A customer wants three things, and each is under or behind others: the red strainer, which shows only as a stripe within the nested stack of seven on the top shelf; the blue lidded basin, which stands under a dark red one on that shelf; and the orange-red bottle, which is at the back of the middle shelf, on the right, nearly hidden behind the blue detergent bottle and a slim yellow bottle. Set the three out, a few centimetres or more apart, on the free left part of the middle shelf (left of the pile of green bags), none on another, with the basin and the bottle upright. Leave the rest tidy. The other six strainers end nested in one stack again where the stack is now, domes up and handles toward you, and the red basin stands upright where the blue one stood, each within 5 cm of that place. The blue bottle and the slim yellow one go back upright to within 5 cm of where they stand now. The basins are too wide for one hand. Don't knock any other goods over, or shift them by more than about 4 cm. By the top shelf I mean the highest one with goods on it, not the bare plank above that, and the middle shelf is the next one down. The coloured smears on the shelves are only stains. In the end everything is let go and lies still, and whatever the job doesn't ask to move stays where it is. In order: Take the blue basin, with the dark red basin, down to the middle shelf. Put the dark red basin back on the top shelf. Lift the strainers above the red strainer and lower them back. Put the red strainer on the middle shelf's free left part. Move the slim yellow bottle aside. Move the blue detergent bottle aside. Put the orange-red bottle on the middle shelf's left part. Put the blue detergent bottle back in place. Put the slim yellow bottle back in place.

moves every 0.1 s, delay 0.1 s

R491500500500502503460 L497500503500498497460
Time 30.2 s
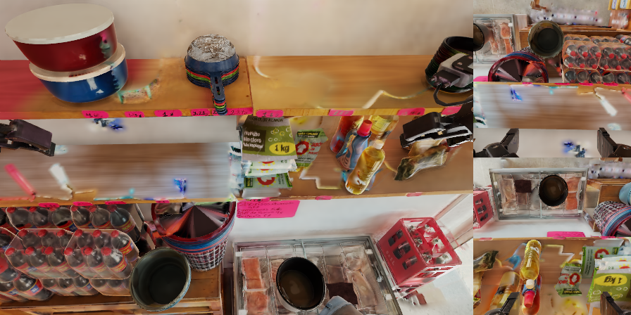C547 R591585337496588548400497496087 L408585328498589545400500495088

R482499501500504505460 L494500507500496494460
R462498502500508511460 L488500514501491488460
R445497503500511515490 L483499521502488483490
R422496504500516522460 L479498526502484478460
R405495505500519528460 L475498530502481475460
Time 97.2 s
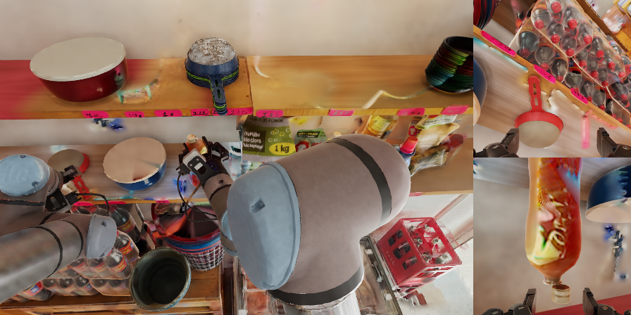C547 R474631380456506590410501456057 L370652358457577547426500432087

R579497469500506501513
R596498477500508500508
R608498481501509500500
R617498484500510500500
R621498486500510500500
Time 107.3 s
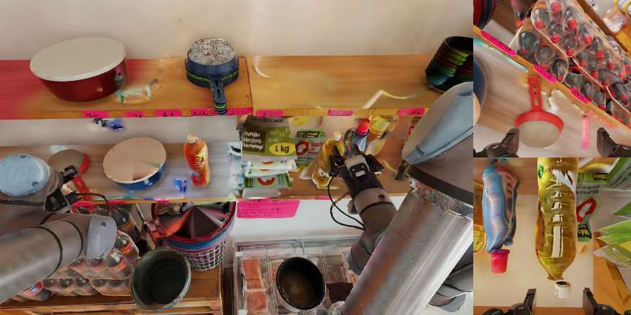C547 R579629379496505600400500496054 L370652358457577547426500432087

R497499499
hold
hold
hold
hold
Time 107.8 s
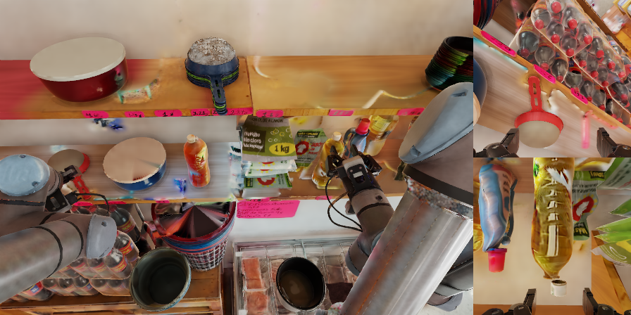C547 R578629379496505600400500496054 L370652358457577547426500432087

hold
R500500509
R499500518
R499500530
R498500539
R498500540499500500460
R498500538499500500460
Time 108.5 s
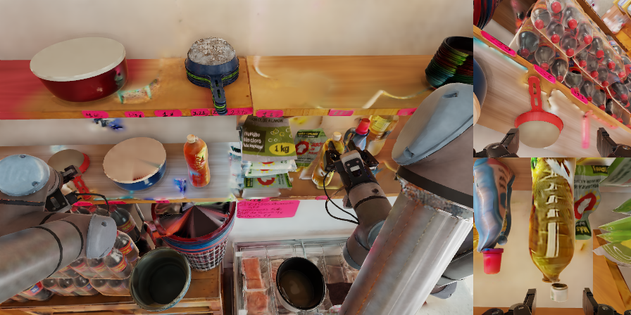C547 R577629386496505600400500496054 L370652358457577547426500432087

R498500528499500500460
R499500518
R500500510500500500460
R500500505500500500468
R500496503500500500476
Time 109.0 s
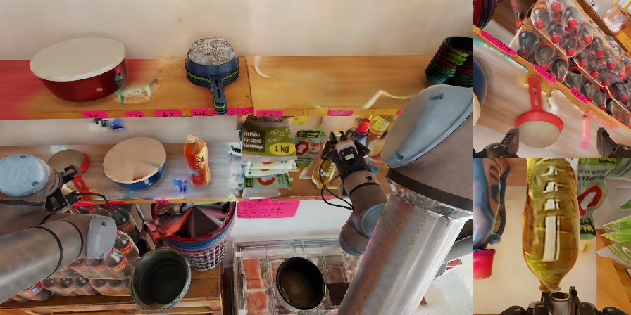C547 R577629393495505600400500495024 L370652358457577547426500432087

R500492502500500500476
R500489501500500500476
R500486500
R500487500
R500490499
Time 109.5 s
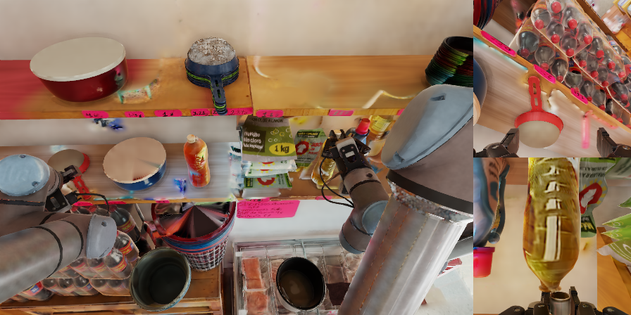C547 R577627393495506600400500495024 L370652358457577547426500432087

R500493499
R500495499
R500496499
R500497499
R500497500
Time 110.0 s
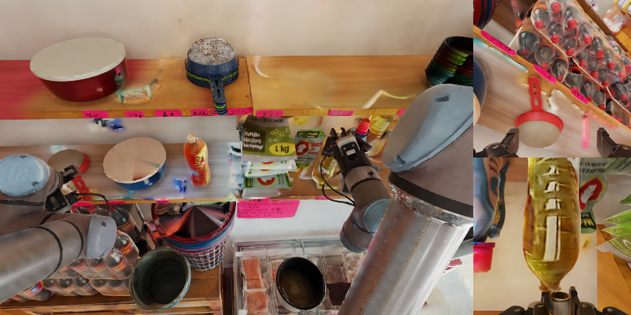C547 R577626393495505600400500495024 L370652358457577547426500432087

hold
hold
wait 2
R510501496
R520501492
R537501486
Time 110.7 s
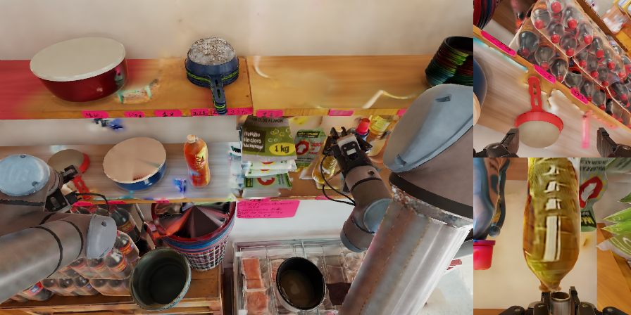C547 R579625392495505600400500495024 L370652358457577547426500432087

R551500480
R562500480
R569500481
R564502486
R558504490
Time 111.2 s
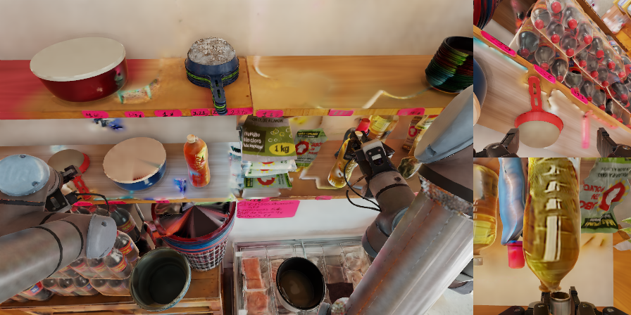C547 R595625388495505600400500495024 L370652358457577547426500432087

R542510494
R528515497
R516514498500500500531
R508511499500500500531
R504507500500500500531
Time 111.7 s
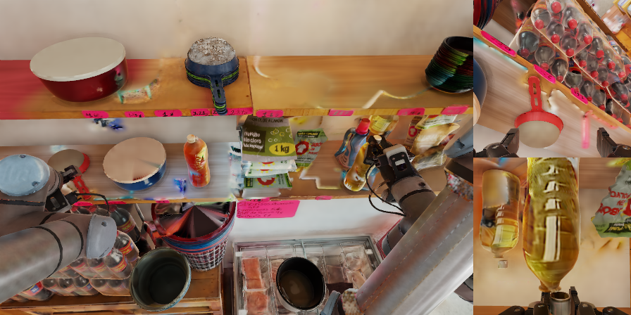C547 R605628387496505600400500495024 L370652358457577547426500432087

R502505500500500500531
R501503500500500500530
R501504500499500500515
R501503500
hold
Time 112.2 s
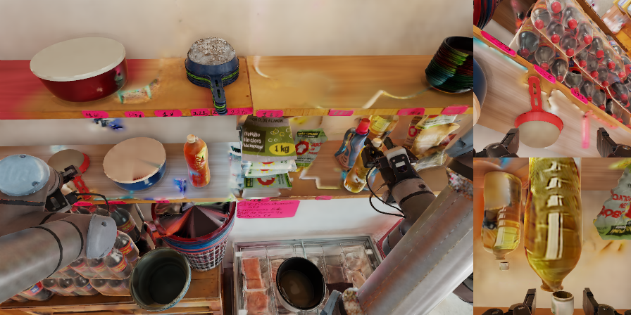C547 R605629387496505600400501495055 L370652358457577547426500432087

hold
hold
R500498489500500500533
R500496478500500500533
R500492458501500500533
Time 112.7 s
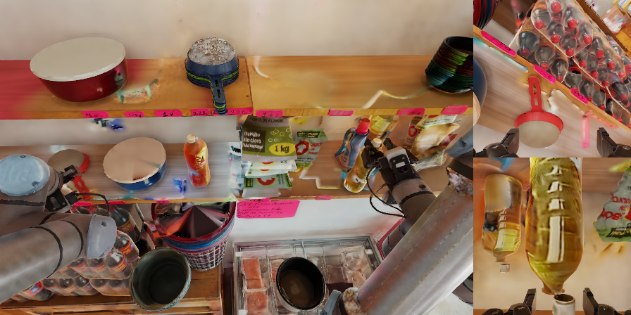C547 R606629385495506600400500495055 L370652358457577547426500432087

R501489443501500500533
R501489442501500500525
R500489446501500500510
R499492461
R499494475
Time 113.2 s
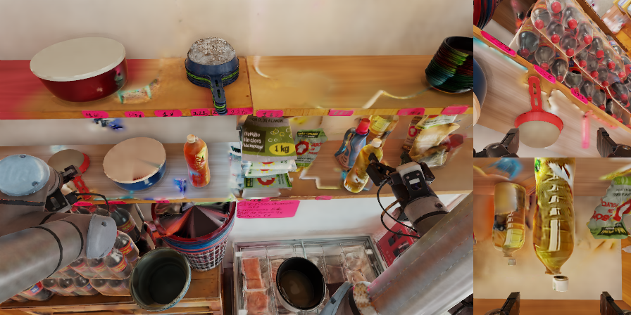C547 R606627370495505600400500495087 L370652358457577547426500432087

R499496487
R499497494
R500498497
R500498499
hold
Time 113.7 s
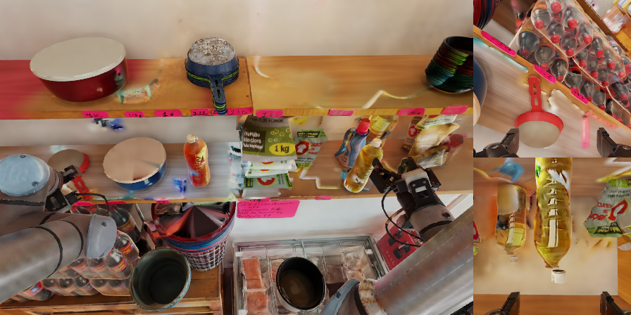C547 R606626367495505600400500495087 L370652358457577547426500432087

hold
hold
hold
hold
hold
